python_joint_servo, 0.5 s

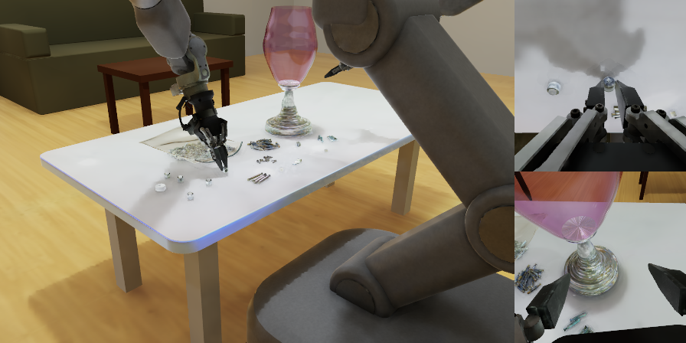R joints -120 49 43 114 34 0 -3, 309 -341 190, 80 19 -57, 25 -97 2, 88. L joints 5 -64 74 -71 -154 41 -60, 295 126 22, -41 -2 -91, 1 -100 2, 14. Camera -487 802 452, 64 -66 -40, -72 -70 0
right.servo_j([-2.102, 0.856, 0.756, 1.993, 0.595, -0.002, -0.055])
right.gripper.move(0.088)
left.servo_j([0.083, -1.117, 1.300, -1.240, -2.688, 0.723, -1.048])
left.gripper.move(0.014)

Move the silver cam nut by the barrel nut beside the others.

left.servo_j([0.082, -1.131, 1.319, -1.205, -2.685, 0.731, -1.032])
left.gripper.move(0.000)
